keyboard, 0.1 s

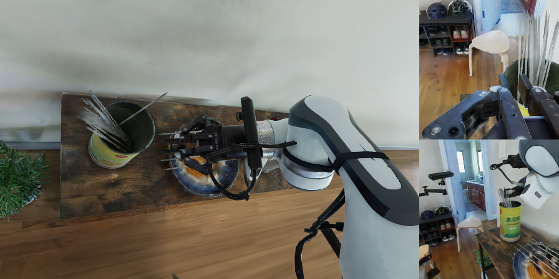R 171 481 124, -91 41 -10, -9 6 99, 19. Camera 769, 47 84 27, 87 -49 0

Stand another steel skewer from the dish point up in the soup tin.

> d20 f8 s8 i1 l5
